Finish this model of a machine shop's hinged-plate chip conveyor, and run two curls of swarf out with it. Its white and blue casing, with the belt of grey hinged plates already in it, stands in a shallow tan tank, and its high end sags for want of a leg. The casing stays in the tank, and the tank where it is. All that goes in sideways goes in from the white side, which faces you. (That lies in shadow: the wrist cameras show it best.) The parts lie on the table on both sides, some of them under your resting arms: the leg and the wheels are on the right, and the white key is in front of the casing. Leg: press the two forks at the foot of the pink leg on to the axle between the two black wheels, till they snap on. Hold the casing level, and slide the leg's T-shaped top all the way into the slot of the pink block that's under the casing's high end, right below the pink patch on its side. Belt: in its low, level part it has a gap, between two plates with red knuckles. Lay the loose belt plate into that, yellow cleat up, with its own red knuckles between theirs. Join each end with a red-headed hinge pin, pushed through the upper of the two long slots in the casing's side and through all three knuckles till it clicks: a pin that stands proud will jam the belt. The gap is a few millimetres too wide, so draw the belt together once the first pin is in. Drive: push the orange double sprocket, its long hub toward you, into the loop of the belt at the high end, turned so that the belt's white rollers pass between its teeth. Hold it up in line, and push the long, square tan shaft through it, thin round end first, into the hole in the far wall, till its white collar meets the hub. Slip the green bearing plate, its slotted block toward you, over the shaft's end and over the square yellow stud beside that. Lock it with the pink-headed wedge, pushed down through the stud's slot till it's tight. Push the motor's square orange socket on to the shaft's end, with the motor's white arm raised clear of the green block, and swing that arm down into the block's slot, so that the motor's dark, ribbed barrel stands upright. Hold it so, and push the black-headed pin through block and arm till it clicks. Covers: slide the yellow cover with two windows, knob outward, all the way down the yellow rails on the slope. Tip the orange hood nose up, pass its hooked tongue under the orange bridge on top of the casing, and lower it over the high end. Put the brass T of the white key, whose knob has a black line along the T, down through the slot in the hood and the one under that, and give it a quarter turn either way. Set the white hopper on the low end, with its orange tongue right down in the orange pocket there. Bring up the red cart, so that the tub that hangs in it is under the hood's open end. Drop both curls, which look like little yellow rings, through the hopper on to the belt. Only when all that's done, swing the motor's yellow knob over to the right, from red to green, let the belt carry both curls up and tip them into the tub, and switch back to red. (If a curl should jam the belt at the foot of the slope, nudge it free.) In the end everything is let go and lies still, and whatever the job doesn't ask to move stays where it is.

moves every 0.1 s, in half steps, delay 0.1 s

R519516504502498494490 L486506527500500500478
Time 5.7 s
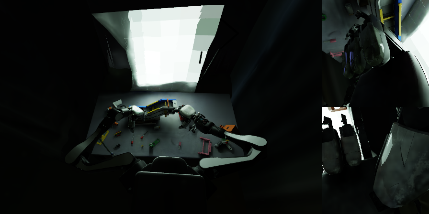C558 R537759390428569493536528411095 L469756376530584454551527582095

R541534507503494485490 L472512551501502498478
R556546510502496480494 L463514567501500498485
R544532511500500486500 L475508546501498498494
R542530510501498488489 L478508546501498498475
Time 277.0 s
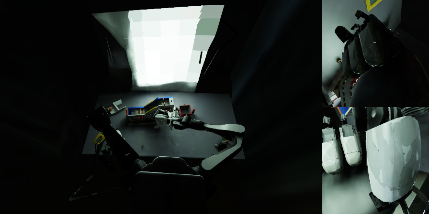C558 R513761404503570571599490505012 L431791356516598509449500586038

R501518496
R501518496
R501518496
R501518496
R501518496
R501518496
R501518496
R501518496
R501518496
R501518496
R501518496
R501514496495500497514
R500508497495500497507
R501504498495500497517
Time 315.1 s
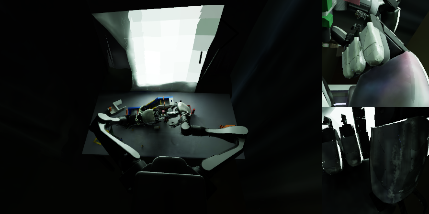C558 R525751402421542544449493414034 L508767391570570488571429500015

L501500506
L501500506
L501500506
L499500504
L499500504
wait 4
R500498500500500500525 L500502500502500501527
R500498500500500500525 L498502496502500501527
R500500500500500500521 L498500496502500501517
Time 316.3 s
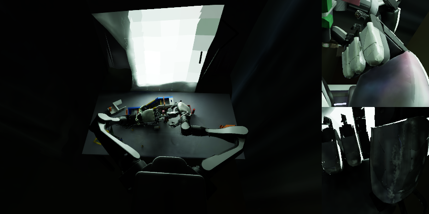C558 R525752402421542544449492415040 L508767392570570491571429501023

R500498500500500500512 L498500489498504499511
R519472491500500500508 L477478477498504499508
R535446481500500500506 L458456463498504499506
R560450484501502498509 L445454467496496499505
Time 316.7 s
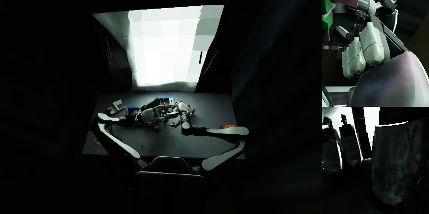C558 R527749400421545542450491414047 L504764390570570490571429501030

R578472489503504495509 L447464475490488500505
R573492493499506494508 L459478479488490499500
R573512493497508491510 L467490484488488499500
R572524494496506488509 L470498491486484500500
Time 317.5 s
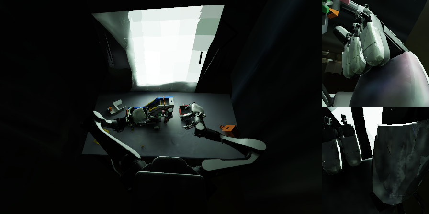C558 R550751397428554543446496416057 L491761390572569497568431525031

R575534494493504485507 L473504493484482499500
R559526495494506488506 L483500493490488498500
R563522497496506488508 L483500493491490499505
R567524495495504487508 L479504492488486499505
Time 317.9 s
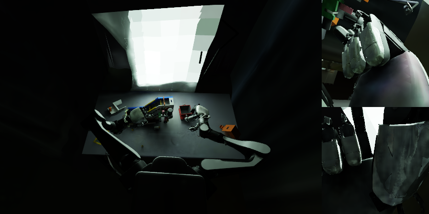C558 R560756396433561542445498416060 L486762391572569501564433539031

R579532492491504484507 L472506495486482500500
R563520497496506488506 L483502493490488498500
R564520496496504488508 L486502492491488496500
R568522494493502485508 L480502493488484496500
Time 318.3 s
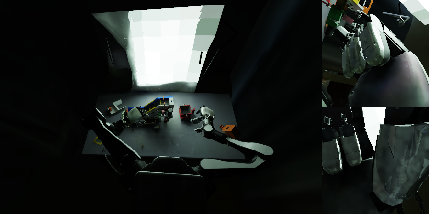C558 R571760395439567541444500417064 L481764392572569505558437551032

R580528490490504483507 L475506494487482498500
R564516496495506487506 L483500493491490499500
R565516494495504487508 L484502491492488497500
R569518492493502485508 L480504493490484498500
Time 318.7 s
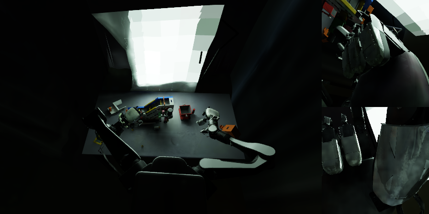C558 R582764394445574539443501418067 L476765393571570509551440562032

R580524490491504484507 L476506493485482497500
R562514495494504488506 L485500494491488496500
R565514491493504485508 L483502493492488497500
R569514492493502485508 L479504492490484498500
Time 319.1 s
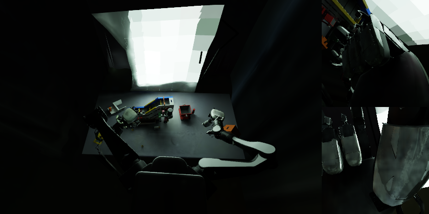C558 R594768393452580536442502419071 L471767393570571513543444571032

R581520488490504483507 L474506492487480498500
R563512493492504487506 L486502492492488497500
R563510493492504487508 L485502490492488497505
R566512493490502486508 L478506490490484498505
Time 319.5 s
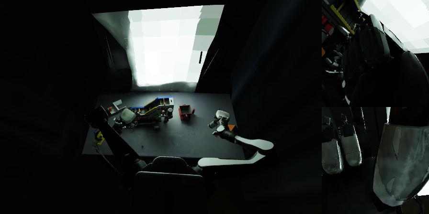C558 R605771391459586532441502419074 L466769393568571517533449579033

R580516490488502482507 L474506492488480496500
R561508494493502485505 L485502494492486497500
R562508492491502484508 L484502491492486497500
R568510489489502485508 L477504491491484496500
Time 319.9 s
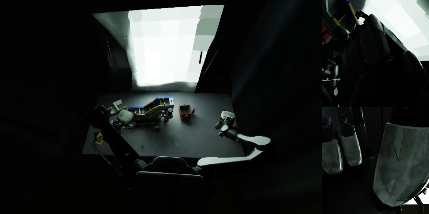C558 R617773389468591527440503420078 L461770393566572522522454586033

R580514487487504484507 L472508491490480498500
R559508492492502487505 L484504491494488498500
R558510490489502488508 L484504489492488497500
R565514487488502486508 L475504490491482496500
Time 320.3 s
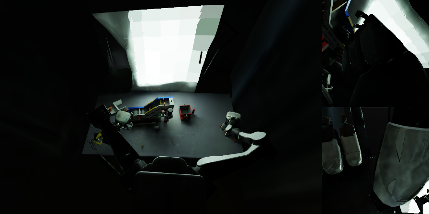C558 R629775388476595521439503421081 L455772392564573525511459591033

R576518485485504482507 L470506491490478498500
R557512488489502485505 L484504491492488497500
R552514485488504489507 L484504489492488497500
R560520481486504488507 L475506490492482497500
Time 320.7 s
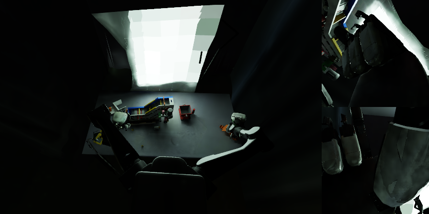C558 R640777385485598515438502422085 L450774392561574529499465594033

R572524477483504486506 L469508488491478499500
R553518483488504489505 L482504490494486498500
R526510491495502494505 L475506487491482496505
R507506497 L458510483489472495505
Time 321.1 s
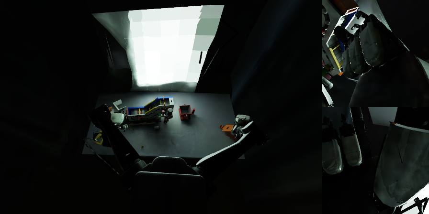C558 R650780382491599508436501424087 L443776391557575533485470594034

L443514480487464498505
L446514479485464497505
L447514478486466495505
L444514476488466496500
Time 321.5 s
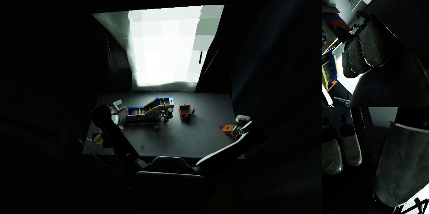C558 R650780382491599508435500424087 L431780387549578539460480589035

L442514474487464498500
L442514474488464496500
L442512474490464498500
L441514473490464498500
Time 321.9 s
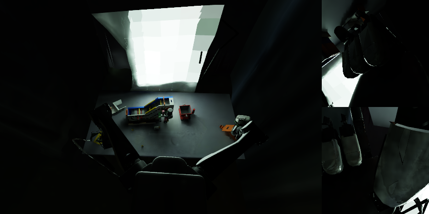C558 R650780382491599508436501424087 L419784382539581543437489577035

L441512473490464498505
L438512474490464498505
L441510476491468499505
L450506480493474500500
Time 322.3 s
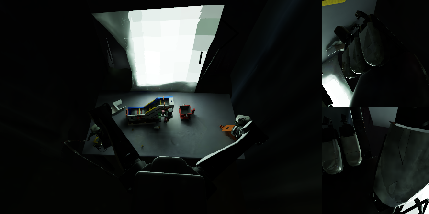C558 R650780382491599508436501424087 L407787376529584545419496559036

L460504484496478499500
L479500492498488499500
L482498495500492500500
L480500493498490499500
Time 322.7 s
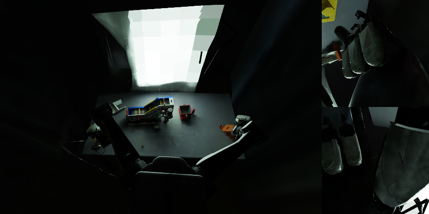C558 R650780382491599508436501424087 L401788373525585546413499549036

L479500492497490500500
L482498495499492502500
L486498495
L488498496499496502500
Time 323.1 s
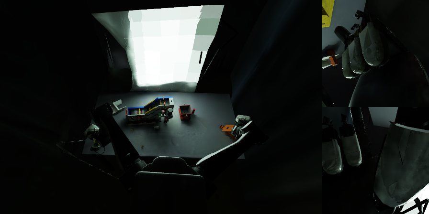C558 R650780382491599508436501424087 L397789372522586546409500542036

L488498496499496502500
L490498498500496500500
L490498498500496500500
L492498497
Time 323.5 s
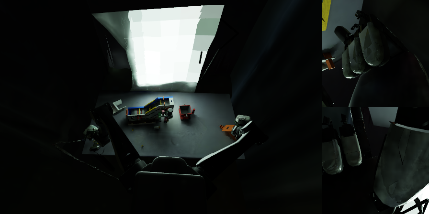C558 R650780382491599508436501424087 L395789371520587546408501539036

L496496499
L497496500
L499496502
L499494502
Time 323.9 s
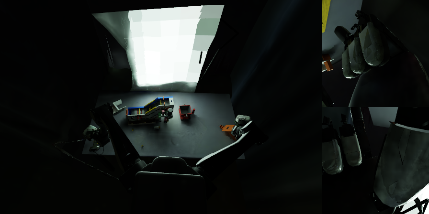C558 R650780382491599508436501424087 L395790371520587546407501538036

L499494502
L499496502
hold
hold
hold
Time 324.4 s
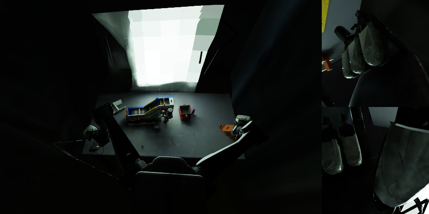C558 R650780382491599508436501424087 L395789371520587546408501538036

hold
L502518504
L503530509
L505534511
L503530509
L500516507
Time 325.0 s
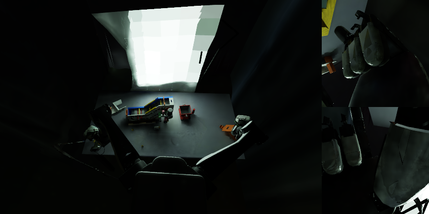C558 R650780382491599508436501424087 L396794372520587546408501539036

L501512506
L501514506
L501514506
L499514504
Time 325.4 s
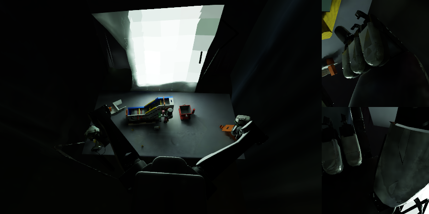C558 R650780382491599508436501424087 L396797373520586546408501539036

L499512504
L501512506500498503500
L501512506
L502508504
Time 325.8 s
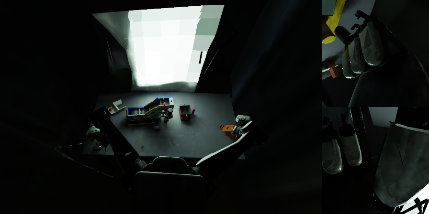C558 R650780382491599508436501424087 L396799374519587546407500538036

L499504502500500500462
L499500502500500500462
L499500502500500500478
L499500502500500500488
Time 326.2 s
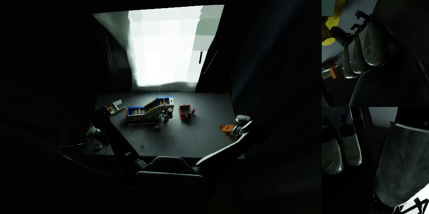C558 R650780382491599508436501424087 L396799374519587547407500538017

L499500502500500500488
L499500502500500500488
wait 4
L500466500
L502432501
L534420521506510495490
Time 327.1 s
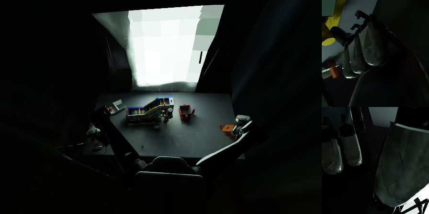C558 R650780382491599508436501424087 L397795373520587545407501538017

L567426544512520486490
L578446545511522484490
L568462535509518487490
L563468532509516487490
